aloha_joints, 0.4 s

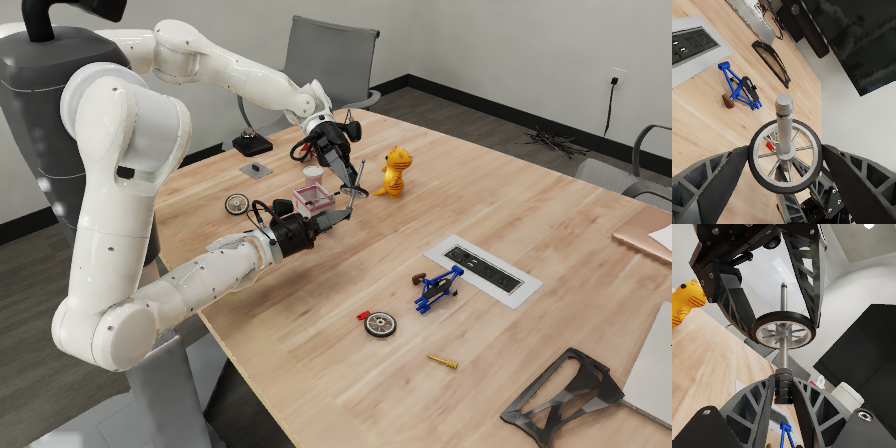R joints -122 -75 73 -110 -36 8 -47, 371 -240 147, 94 -29 16, -32 -65 68, 14. L joints 8 -84 21 -55 -113 34 -42, 415 -213 186, -26 -88 -40, -64 -15 75, 63. Camera -241 -856 752, 56 59 -58, 72 -69 0
[0.139, -1.467, 0.368, -0.968, -1.969, 0.595, -0.731, 0.80, -2.138, -1.307, 1.278, -1.924, -0.623, 0.142, -0.814, 0.17]

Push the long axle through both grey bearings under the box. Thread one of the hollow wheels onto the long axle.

[0.156, -1.462, 0.368, -0.999, -1.976, 0.573, -0.703, 0.27, -2.138, -1.307, 1.278, -1.924, -0.624, 0.142, -0.814, 0.00]
